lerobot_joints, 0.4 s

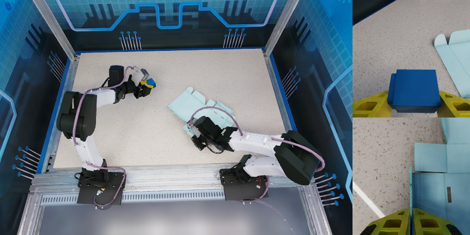R joints 48 67 23 -12 3 4, 178 -108 40, 39 39 -84, 71 -71 0, 2. L joints -8 107 58 13 41 25, 434 108 116, 46 -76 -45, -85 -52 1, 40. Camera -197 -8 958, 47 -1 -88, -3 -100 0
{"right_j1.pos": 47.9, "right_j2.pos": 67.3, "right_j3.pos": 23.0, "right_j4.pos": -12.3, "right_j5.pos": 3.0, "right_j6.pos": 4.0, "right_grip.pos": 3, "left_j1.pos": -7.6, "left_j2.pos": 107.4, "left_j3.pos": 58.4, "left_j4.pos": 12.6, "left_j5.pos": 41.1, "left_j6.pos": 25.0, "left_grip.pos": 43}

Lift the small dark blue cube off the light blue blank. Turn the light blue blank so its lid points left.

{"right_j1.pos": 46.5, "right_j2.pos": 74.9, "right_j3.pos": 28.1, "right_j4.pos": -9.2, "right_j5.pos": 0.0, "right_j6.pos": -0.3, "right_grip.pos": 0, "left_j1.pos": -1.4, "left_j2.pos": 89.0, "left_j3.pos": 46.8, "left_j4.pos": 6.8, "left_j5.pos": 39.2, "left_j6.pos": 23.4, "left_grip.pos": 0}
